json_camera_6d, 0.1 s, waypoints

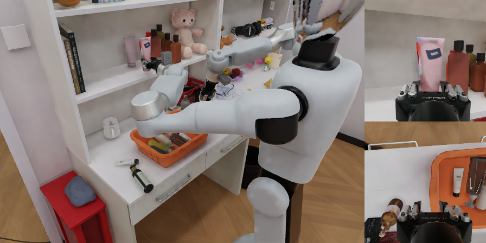R 115 -81 1386, -20 70 68, -74 35 -58, 43. L -180 -316 1274, -51 -45 73, 86 -27 44, 49. Camera 835, 0 -85 -53
{"right": {"position": [0.115, -0.081, 1.386], "rotation": [0.642, 0.620, -0.452, -0.741, 0.347, -0.576], "gripper": 0.043}, "left": {"position": [-0.180, -0.316, 1.274], "rotation": [-0.001, -0.854, -0.519, 0.859, -0.267, 0.438], "gripper": 0.049}}

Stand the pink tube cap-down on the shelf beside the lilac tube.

{"right": {"position": [0.114, -0.081, 1.386], "rotation": [0.643, 0.621, -0.449, -0.739, 0.350, -0.575], "gripper": 0.042}, "left": {"position": [-0.199, -0.328, 1.296], "rotation": [-0.041, -0.870, -0.491, 0.853, -0.287, 0.436], "gripper": 0.022}}
